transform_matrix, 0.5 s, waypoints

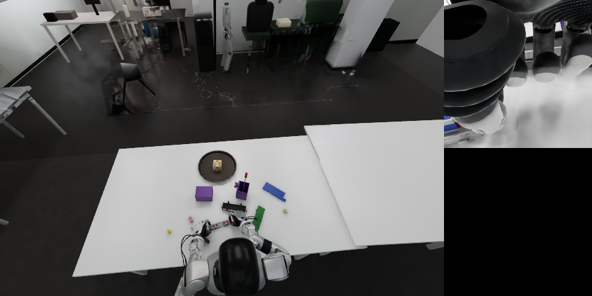R 257 -4 12, -8 48 -87, -98 -19 -1, 0, tips -4 -91 126, -6 -105 125, 4 -79 86, 19 -84 84, 33 -87 74. L 229 108 18, 16 -56 -81, 97 24 3, 18, tips -10 82 132, -13 113 133, -1 79 85, 14 83 83, 28 83 77. Camera -73 42 1062, 64 -2 -77, -6 -100 -2
right matrix: 0.171 -0.982 -0.084 0.257 -0.858 -0.190 0.478 -0.004 -0.485 -0.009 -0.874 0.012; gripper: 0.000; thumb: -0.004 -0.091 0.126; index: -0.006 -0.105 0.125; middle: 0.004 -0.079 0.086; ring: 0.019 -0.084 0.084; little: 0.033 -0.087 0.074
left matrix: -0.172 0.971 0.165 0.229 0.794 0.236 -0.560 0.108 -0.583 0.034 -0.812 0.018; gripper: 0.018; thumb: -0.010 0.082 0.132; index: -0.013 0.113 0.133; middle: -0.001 0.079 0.085; ring: 0.014 0.083 0.083; little: 0.028 0.083 0.077

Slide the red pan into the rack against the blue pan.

right matrix: 0.181 -0.981 -0.075 0.254 -0.861 -0.195 0.471 0.013 -0.476 -0.021 -0.879 0.012
left gripper: 0.000; thumb: -0.010 0.081 0.133; index: -0.013 0.112 0.133
